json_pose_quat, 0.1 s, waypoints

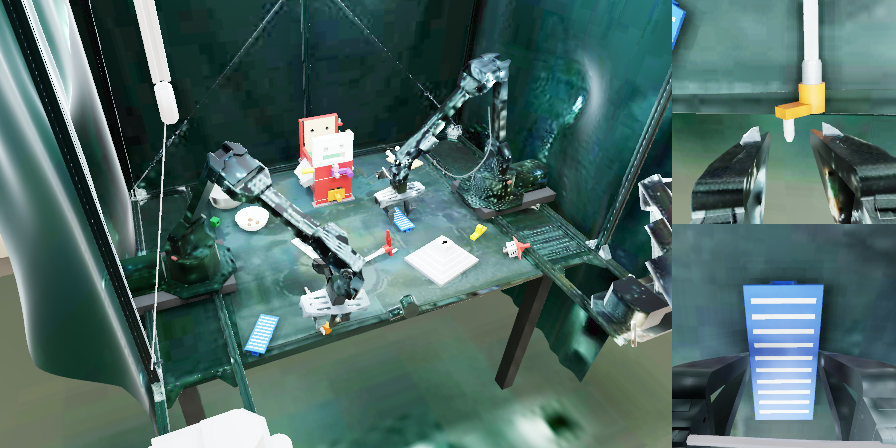R 13 -149 16, 0 -1 -100, 5 -100 1, 45. L -325 221 52, 21 21 -96, 0 -98 -21, 29. Camera -1021 484 936, 73 -30 -62, -38 -93 0
{"right": {"position": [0.013, -0.149, 0.016], "rotation": [0.003, 1.000, 0.025, 0.001], "gripper": 0.045}, "left": {"position": [-0.325, 0.221, 0.052], "rotation": [0.107, -0.989, 0.012, -0.104], "gripper": 0.029}}

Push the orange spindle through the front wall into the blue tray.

{"right": {"rotation": [0.002, 1.000, 0.023, 0.001], "gripper": 0.000}, "left": {"position": [-0.322, 0.225, 0.036], "rotation": [0.114, -0.987, 0.013, -0.111]}}
